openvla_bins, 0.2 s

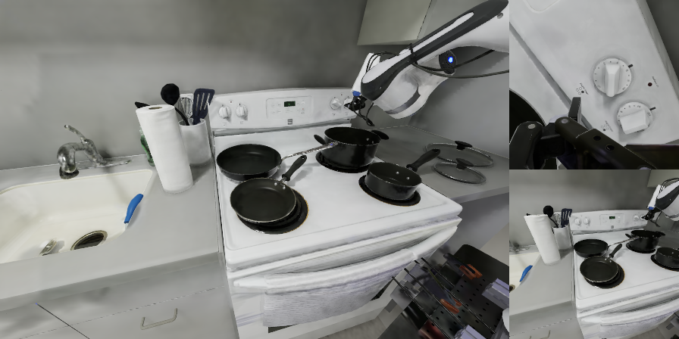R 418 -320 777, -21 -14 97, 42 -90 -4, 89. Camera 404, -2 -85 -53

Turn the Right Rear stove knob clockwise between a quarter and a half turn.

128 128 128 128 128 128 255
